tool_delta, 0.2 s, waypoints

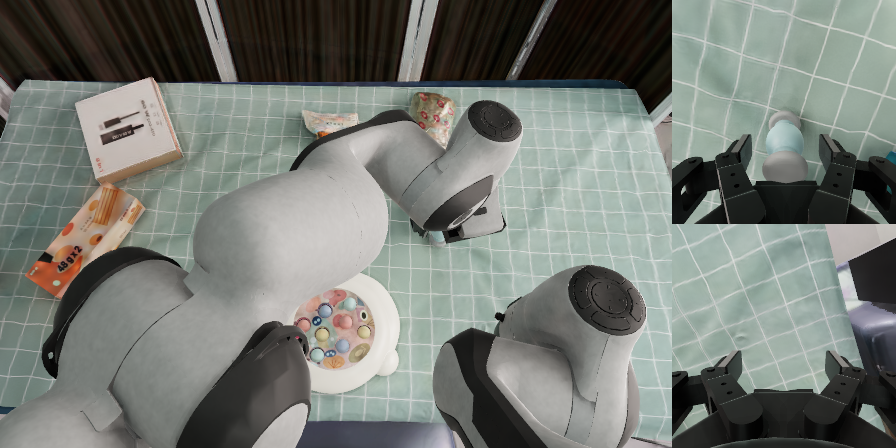R 248 752 113, 0 100 0, -41 0 -91, 75. L 198 812 353, 0 100 0, -97 0 -22, 60. Camera 865, 0 91 40, 100 0 0

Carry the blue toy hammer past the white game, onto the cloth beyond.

R500500500500500500501 L500499502499500500496
